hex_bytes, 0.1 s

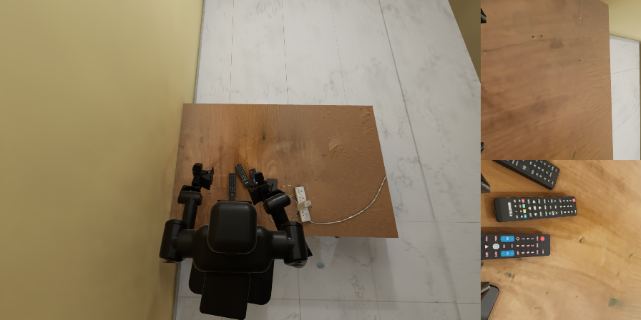R 104 1351 266, -15 84 53, 95 -3 31, 82. L -249 1384 398, 12 58 81, 99 0 -14, 105. Camera 1509, 0 95 30, 100 1 0

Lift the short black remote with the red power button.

8417B588C8157977C64A2800800800800800800000
